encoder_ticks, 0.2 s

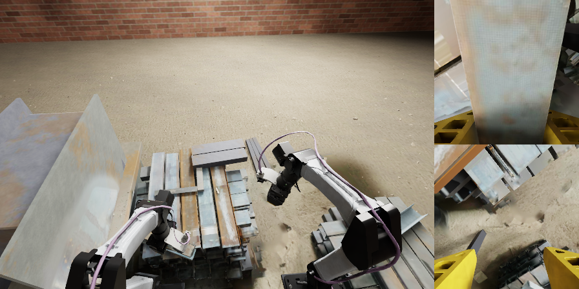R joints 14 88 76 -70 -8 -43, 281 -185 164, 10 17 -98, 85 -53 -1, 59. L joints -12 74 40 -60 0 101, 167 245 56, -5 1 -100, -92 39 5, 41. Camera -110 63 858, 70 -4 -71, -7 -100 -1
2210,3052,2917,1250,1955,1560,59,1911,2886,2506,1369,2049,3195,41

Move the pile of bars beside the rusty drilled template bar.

2210,3052,2917,1250,1955,1560,59,1914,2875,2481,1418,2049,3204,0
